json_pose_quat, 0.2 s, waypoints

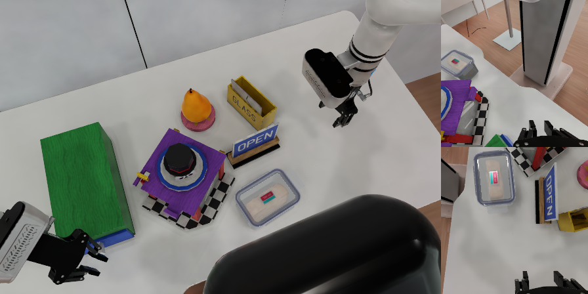R 358 -300 134, 0 -1 -100, 100 9 0, 49. L 237 240 136, -35 -45 -82, -68 73 -11, 21. Camera 99 56 767, 38 -15 -91, -36 -93 0
{"right": {"position": [0.358, -0.300, 0.134], "rotation": [0.003, 0.675, 0.738, -0.004], "gripper": 0.049}, "left": {"position": [0.237, 0.240, 0.136], "rotation": [0.256, 0.332, -0.894, 0.159], "gripper": 0.021}}

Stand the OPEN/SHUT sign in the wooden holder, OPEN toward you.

{"done": true}
